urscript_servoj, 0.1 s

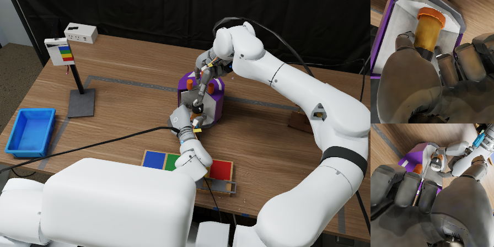R joints 29 -38 -85 -98 -4 -27 58, 575 -35 241, -32 1 -95, -94 -16 31, 93, tips -35 -103 244, -33 -217 244, -3 -139 141, 17 -141 135, 35 -148 125. L joints 46 -15 35 -75 29 49 47, 620 -8 61, 63 -32 -71, 44 90 0, 46, tips -64 138 224, -63 196 226, -30 149 127, -9 151 124, 10 157 116. Camera -168 -104 1093, 58 10 -81, 17 -98 0
servoj([0.5062, -0.6678, -1.4752, -1.7048, -0.0691, -0.4679, 1.0155]) # right
rq_move(5) # right
set_thumb([-0.035, -0.103, 0.244]) # right
set_index([-0.033, -0.217, 0.244]) # right
set_middle([-0.003, -0.139, 0.141]) # right
set_ring([0.017, -0.141, 0.135]) # right
set_little([0.035, -0.148, 0.125]) # right
servoj([0.8016, -0.2606, 0.6024, -1.3014, 0.4997, 0.8516, 0.8268]) # left
rq_move(135) # left
set_thumb([-0.064, 0.138, 0.224]) # left
set_index([-0.063, 0.196, 0.226]) # left
set_middle([-0.030, 0.149, 0.127]) # left
set_ring([-0.009, 0.151, 0.124]) # left
set_little([0.010, 0.157, 0.116]) # left

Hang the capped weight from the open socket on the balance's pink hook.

rq_move(0) # right
set_index([-0.033, -0.216, 0.245]) # right
servoj([0.7729, -0.2600, 0.6079, -1.2655, 0.4589, 0.8416, 0.8501]) # left
rq_move(129) # left
